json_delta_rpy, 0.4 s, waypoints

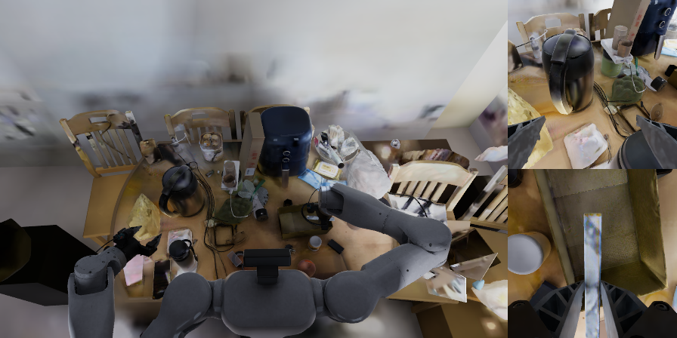R 376 -241 126, 16 -1 -99, 98 -10 16, 13. L 249 403 305, 75 -32 -57, -37 -93 3, 83. Camera -148 17 1300, 55 2 -83, -1 -100 -2

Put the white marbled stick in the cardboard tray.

{"right": {"position": {"x": 71.5, "y": 32.5, "z": -20.2}, "rotation": {"roll": -1.6, "pitch": -10.7, "yaw": 13.6}, "grip": 0.00}}
